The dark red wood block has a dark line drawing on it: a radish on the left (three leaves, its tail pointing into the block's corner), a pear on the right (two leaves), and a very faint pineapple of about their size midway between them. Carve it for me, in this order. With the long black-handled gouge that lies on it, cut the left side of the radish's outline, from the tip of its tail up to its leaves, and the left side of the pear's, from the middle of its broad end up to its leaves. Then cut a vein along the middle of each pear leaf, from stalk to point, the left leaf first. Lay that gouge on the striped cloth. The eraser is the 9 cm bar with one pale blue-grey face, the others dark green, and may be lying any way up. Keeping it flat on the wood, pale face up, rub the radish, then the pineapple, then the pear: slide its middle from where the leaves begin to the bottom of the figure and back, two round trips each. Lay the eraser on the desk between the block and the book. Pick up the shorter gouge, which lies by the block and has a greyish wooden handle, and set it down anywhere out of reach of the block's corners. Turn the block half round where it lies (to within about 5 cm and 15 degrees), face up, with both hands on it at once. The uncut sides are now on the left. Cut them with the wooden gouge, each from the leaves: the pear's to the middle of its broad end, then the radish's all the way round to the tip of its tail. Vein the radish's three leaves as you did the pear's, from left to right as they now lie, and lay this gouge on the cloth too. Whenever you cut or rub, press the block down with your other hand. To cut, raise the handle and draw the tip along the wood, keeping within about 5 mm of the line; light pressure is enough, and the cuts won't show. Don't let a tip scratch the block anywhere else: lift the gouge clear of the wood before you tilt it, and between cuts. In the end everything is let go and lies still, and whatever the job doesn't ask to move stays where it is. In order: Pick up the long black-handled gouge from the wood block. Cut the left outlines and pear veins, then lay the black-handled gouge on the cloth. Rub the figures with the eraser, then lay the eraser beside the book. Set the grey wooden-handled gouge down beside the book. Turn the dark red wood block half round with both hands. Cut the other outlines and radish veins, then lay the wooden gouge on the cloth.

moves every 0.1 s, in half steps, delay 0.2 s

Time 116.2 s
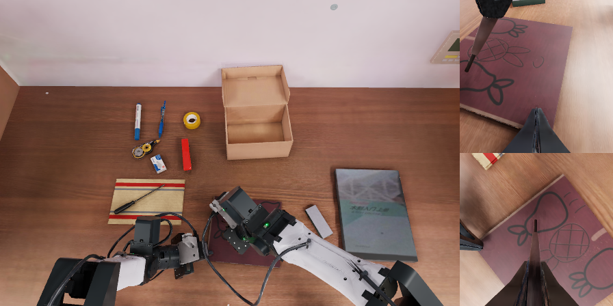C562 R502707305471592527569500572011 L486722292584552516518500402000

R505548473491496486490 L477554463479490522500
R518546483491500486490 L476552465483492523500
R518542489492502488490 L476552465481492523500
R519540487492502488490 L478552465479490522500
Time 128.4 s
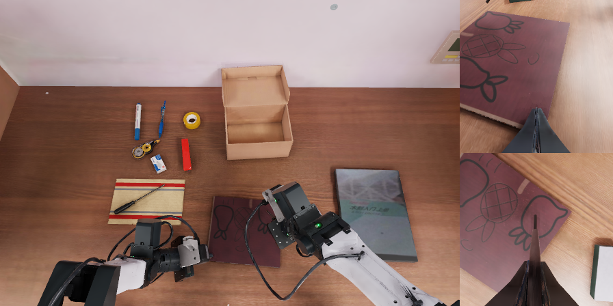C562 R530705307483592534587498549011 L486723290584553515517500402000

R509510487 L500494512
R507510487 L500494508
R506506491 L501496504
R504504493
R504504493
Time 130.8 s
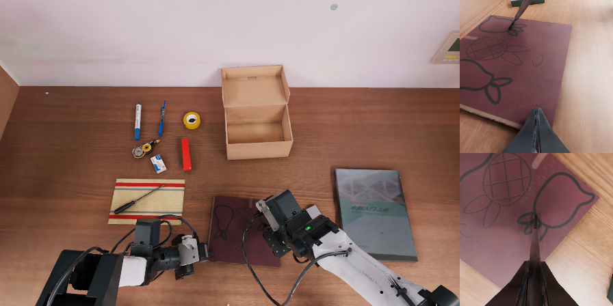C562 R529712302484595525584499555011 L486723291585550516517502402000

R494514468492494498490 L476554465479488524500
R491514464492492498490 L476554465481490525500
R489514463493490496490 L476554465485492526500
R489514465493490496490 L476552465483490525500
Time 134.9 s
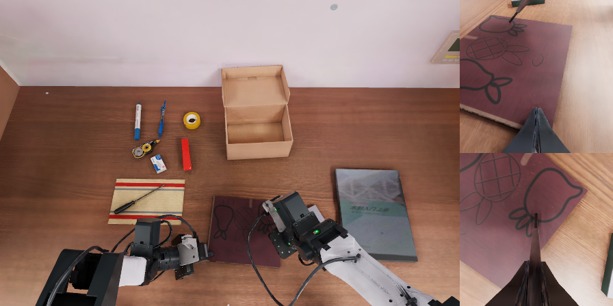C562 R532712302485595528586499552011 L486723291585550516518501402000

R509518483493500493490 L476552467483490525500
R503510486495498495490 L474554466485492526500
R505514474493498495490 L474554466483490525500
R507518463491496494490 L476554467481488525500
R510520457491496494490 L476554465483490525500
R511520455493496495490 L476554465485492526500
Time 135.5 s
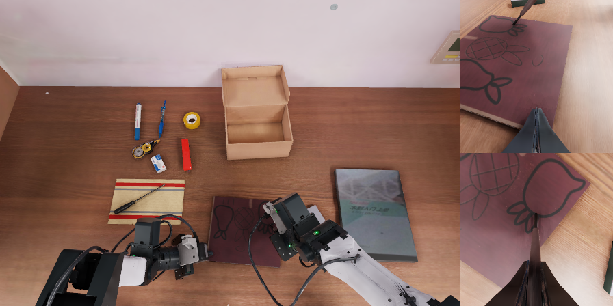C562 R533713300485595526585499552011 L486723291585550516518501402000

R513520456493496495490 L476552467483490525500
R513520456493496495490 L476552467481488525500
R512518460493496495490 L476552467483490525500
R512518462491496494490 L476552467485490526500
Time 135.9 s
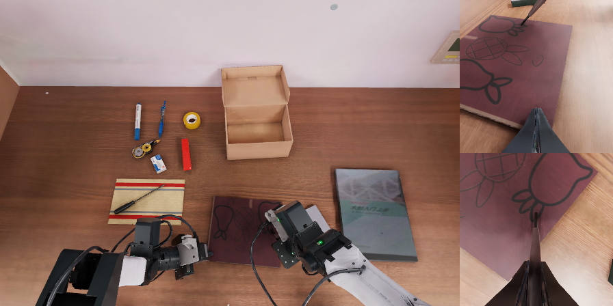C562 R534713296484595527584499554011 L486723291585550516518501402000

R507506487496500497490 L476542485489490522500
R500492508502504498490 L479532502495490517500
R495476517507502504490 L481532502495492517500
R485460526512500511490 L483530505495492517500
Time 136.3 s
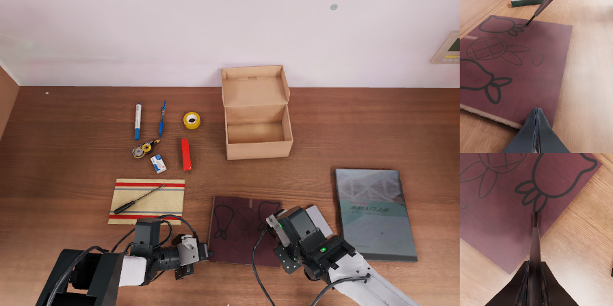C562 R534713294484595527584499555011 L486723291585550516518501402000

R473444523513500509490 L490488510502496509500
R464434519513500507490 L499446516508500500500
R462444515507502504490 L498436520515500499500
R467458510502502500490 L501436527519502496500
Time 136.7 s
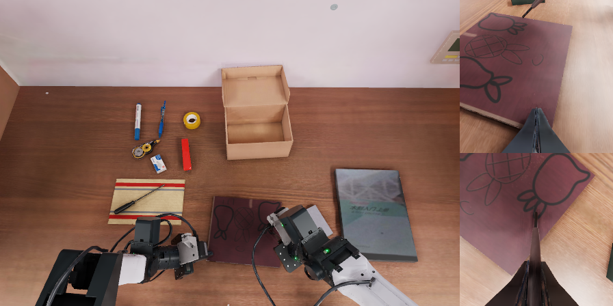C562 R533710295481593531584499555011 L486722291585551514518497402000

R480472510 L502464513511502498500
R486480511500506498490 L502484502506502499500
R492486511501506496490 L502506488499500504500
R494490511501506496490 L503518476495500505500
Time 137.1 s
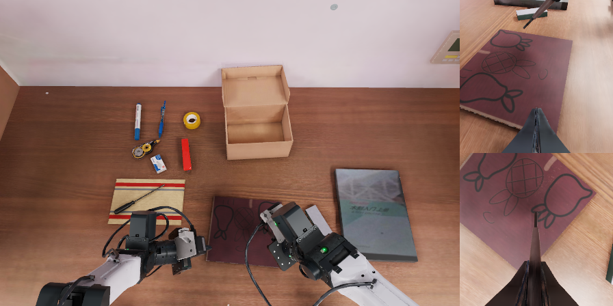C562 R529704295479593531583500556011 L486715293585549516518501402000

R494490511501504496490 L502518478495498505500
R494490511 L500516480495498505500
R494490511 L501512486497498506500
R494490511 L500510488
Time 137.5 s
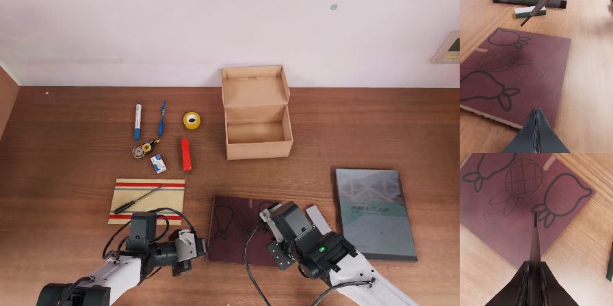C562 R529704295480593531583500555011 L486716292585550516518501402000

R494490511 L500510488
R494490511 L500510488
R494490511 L500508488
R495492507 L501508486
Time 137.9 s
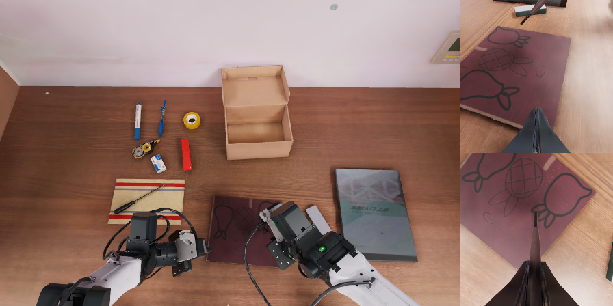C562 R529704296480593531583500555011 L486716292585551516518501402000

R497496504 L501508486
L501510486
L501510486
L501510486
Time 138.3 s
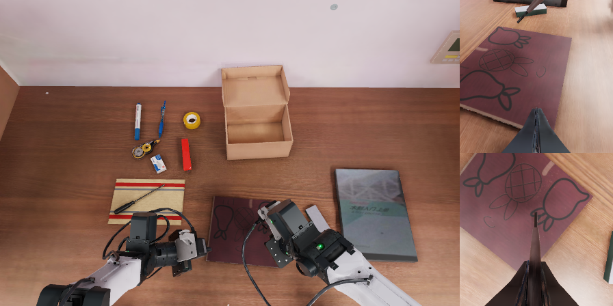C562 R528703297481593532584499554011 L486716292585550516518501402000

L501510486
L501510486
L501510486
L500508490
L501504496
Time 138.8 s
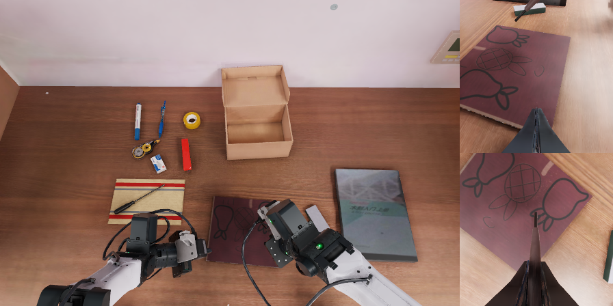C562 R528703297481593532584499554011 L486716291585551516518500402000

hold
hold
hold
hold
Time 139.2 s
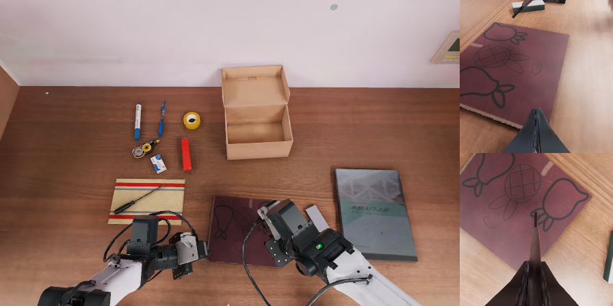C562 R528703297481593532584499554011 L486717291584552516519500402000

R481498502503492505490 L500476508502500498500
R462498505504486509490 L500454520505500497500
R426502516507474516490 L469438524502480502536
R402506523508466520490 L437430530501460506536
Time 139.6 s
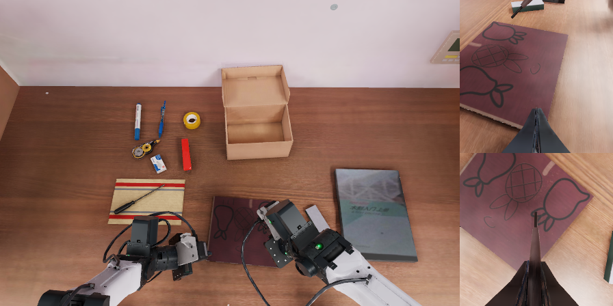C562 R527703297480593532583499555011 L486716290584552515519498402000

R368510527511454525490 L390438521495430515521
R350512528513446529490 L358448517488410520500
R336514527512440531490 L334450516485398526500
R336516525513438529490 L324450516482392527500
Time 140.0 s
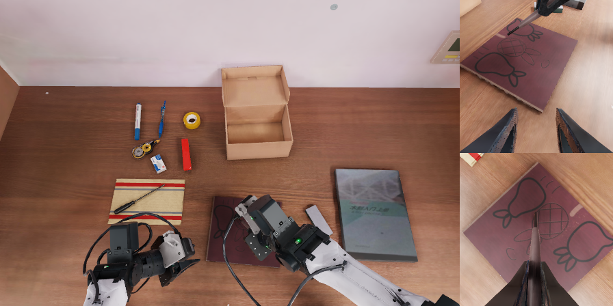C562 R510705303465587535574502567011 L475708289576557531543492410036

R335516523515436529490 L318448511482392527500
R335514521516436532490 L316452501479390524500
R335514521516434532490 L322458495476392520500
R335514519516434532490 L329464491475392515500
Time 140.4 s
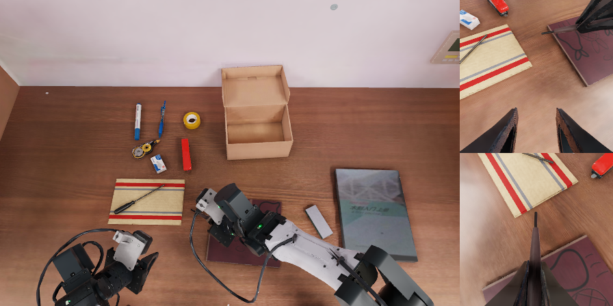C562 R483708312442576530551505586011 L448700290538570561588492453036

R342516516516434532490 L356472488476404508500
R351516513517436530490 L375478484479412504500
R396536502512450523490 L411484487483434503500
R438552492509464518490 L434484491489452504500
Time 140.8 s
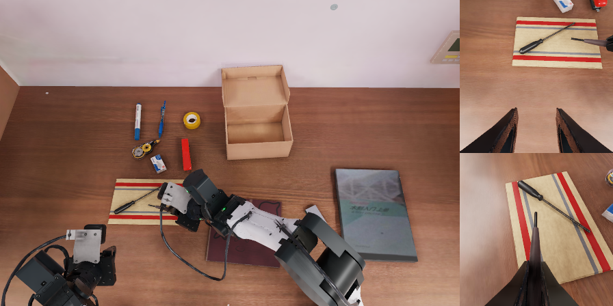C562 R456712320425564517524503597011 L424696290499578563600498503036

R487568481501478506490 L452482495493466505500
R514576480494488499490 L459478500497474506500
R515556485496492499490 L471480502499484506500
R517544487496494499490 L479482502499490504500
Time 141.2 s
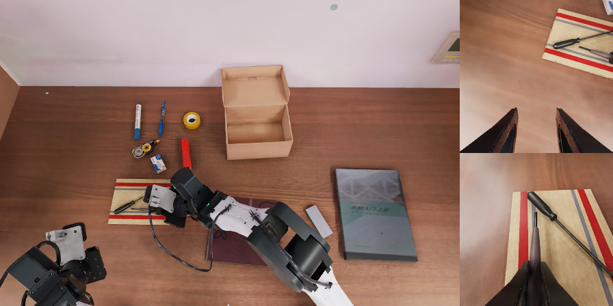C562 R446721321419558508509500600011 L416696289485582556596499527036

R517534487496494497490 L488484500500496502500
R516524489496496497490 L492484498500500500500
R514512493498496500526 L492484500
R511504494498496500526 L493482503
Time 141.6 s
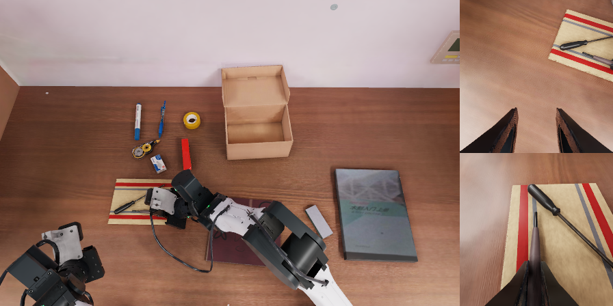C562 R446724321418557508509499600011 L414696289482582554595499531036

R507488497500496502519 L491480504
R502474502503496507500 L491480504
R499452504505496507500 L491480504
R497430506504496509500 L491482504
